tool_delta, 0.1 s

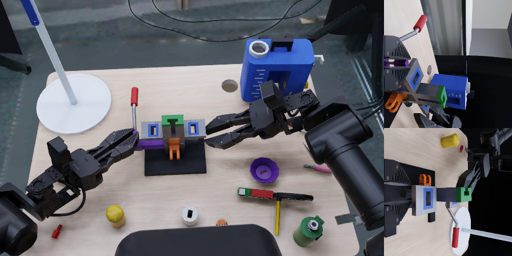R 45 834 505, -88 47 -5, -5 0 100, 26. L -148 817 494, 67 17 72, 74 -8 -67, 11. Camera 906, 0 84 54, 100 0 0

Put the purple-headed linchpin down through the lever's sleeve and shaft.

R500500500500500500502 L489500500500499499489
